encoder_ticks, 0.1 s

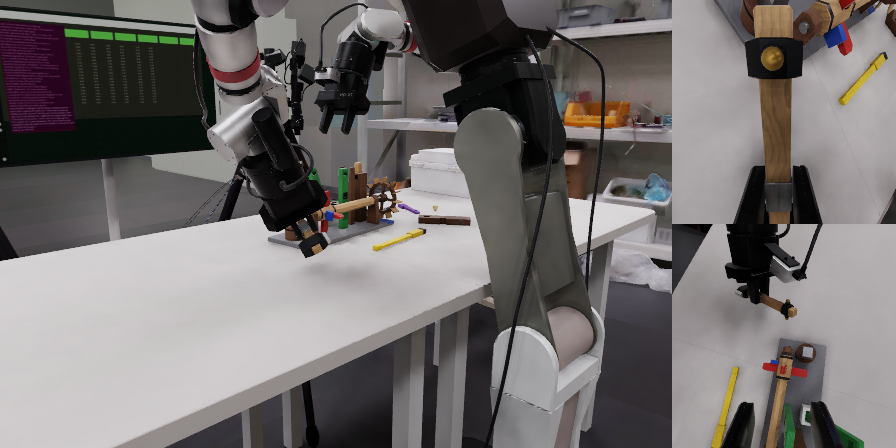R joints -66 -43 59 -107 102 -65 53, 268 35 246, -16 50 -85, 96 30 -1, 42. L joints -2 63 -41 -104 -97 -24 -67, 151 219 76, 15 -56 -81, -45 -77 45, 18. Camera -592 821 316, 72 -66 -24, -68 -74 0
1293,1562,2720,827,3210,1312,2647,42,2029,2765,1580,861,948,1777,1289,18

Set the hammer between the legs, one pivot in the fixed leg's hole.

1293,1562,2720,827,3210,1312,2647,42,2049,2746,1617,907,1130,1758,1528,5
